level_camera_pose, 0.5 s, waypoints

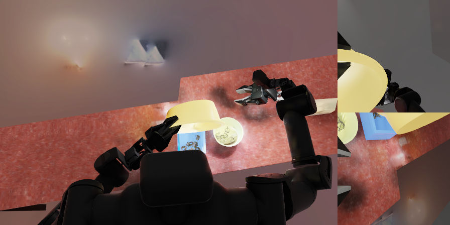R 296 1124 457, -71 69 12, 23 8 97, 44. L 23 987 302, 76 -24 61, 59 65 -48, 18. Camera 1280, 0 95 32, 100 1 0
R574781364429569512523508597044 L506747326576476561559565452018

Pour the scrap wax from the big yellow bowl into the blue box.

R574781364429569512523508597045 L499748352569503572569527433000
